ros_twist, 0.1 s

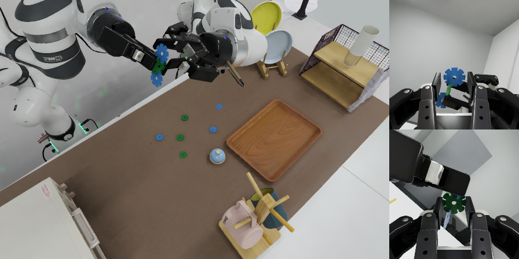R 562 -201 638, 100 5 6, -1 -67 74, 32. L 567 -180 656, 5 -89 45, -95 10 31, 43. Camera 877 -376 957, -42 36 -83, 65 76 -1

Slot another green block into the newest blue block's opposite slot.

right_twist: {linear: {x: 0.003, y: 0.004, z: -0.001}, angular: {x: -0.04, y: -0.01, z: -0.02}}
right_gripper: {position: 0.000}
left_twist: {linear: {x: -0.002, y: -0.005, z: 0.002}, angular: {x: 0.00, y: 0.00, z: 0.00}}
left_gripper: {position: 0.042}
